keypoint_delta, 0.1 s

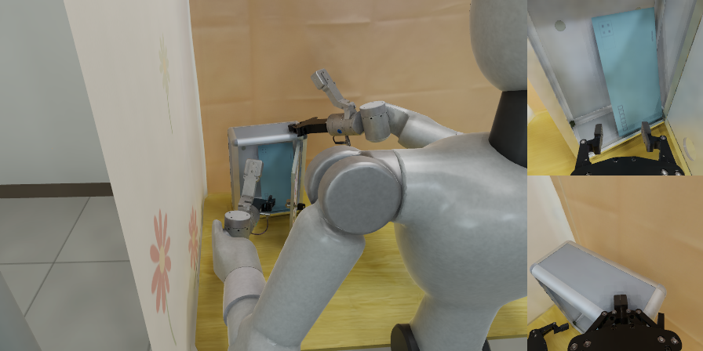R 80 507 1007, -72 35 60, 64 0 77, 0. L -10 691 921, 20 31 93, 98 0 -21, 50. Camera 804, 0 55 83, 100 0 0

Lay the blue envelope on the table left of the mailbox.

R501507500502505498502505498 L500509533513499494506499502
